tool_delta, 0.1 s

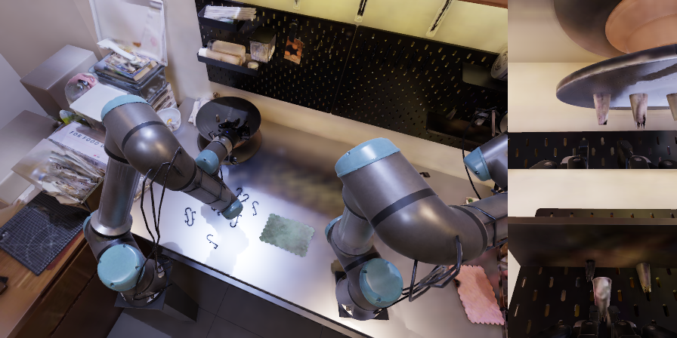R 734 634 633, 30 58 76, -93 0 37, 11. L -49 849 800, 36 29 89, -93 0 38, 30. Camera 1038, 0 83 56, 100 0 0

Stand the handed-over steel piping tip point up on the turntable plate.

R497500492500500500489 L495501495500500500499
